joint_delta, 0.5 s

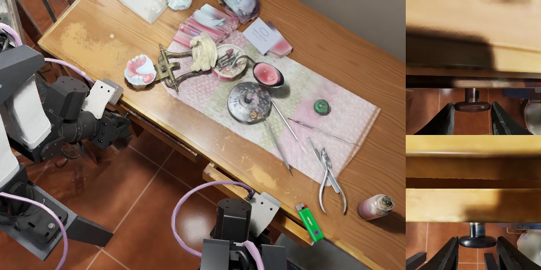R joints 28 101 7 35 14 24, 228 -154 -55, 56 2 -83, 0 -100 -2, 32. L joints 2 111 5 54 16 -9, 250 196 -54, 60 -25 -76, 0 -95 31, 32. Camera 92 -133 887, 24 16 -96, 56 -83 0

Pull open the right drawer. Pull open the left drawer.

R584324481204484612468 L544276485127538582493
